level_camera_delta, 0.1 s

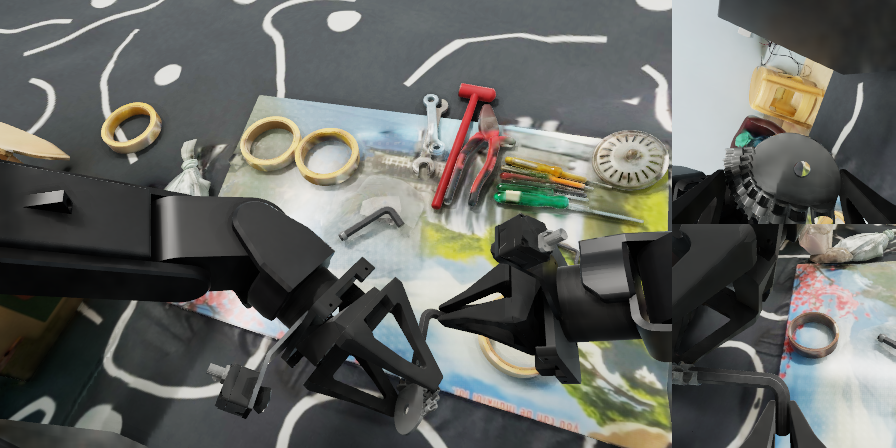R 44 395 116, -87 49 9, 18 13 97, 8. L -3 369 52, 71 24 -66, -45 88 -17, 66. Camera 554, -13 87 47, 99 15 0

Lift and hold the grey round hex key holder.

R495502493498497500492 L501504512498493504459
